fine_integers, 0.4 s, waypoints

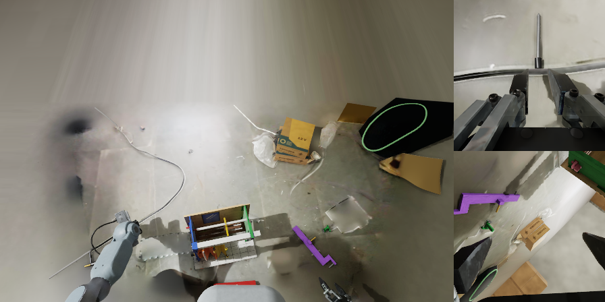R 220 -362 211, 82 31 -49, 11 75 65, 101. L 490 516 41, 37 26 -89, 48 -88 -6, 22. Camera 41 14 1564, 50 2 -87, 1 -100 -2
22044,-36243,21120,5220,21035,7188,10062,49033,51639,4142,-28143,-6973,-6463,2189

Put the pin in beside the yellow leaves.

22051,-36229,21131,5242,21043,7176,10137,50014,52575,1122,-28186,-6682,-6589,2116
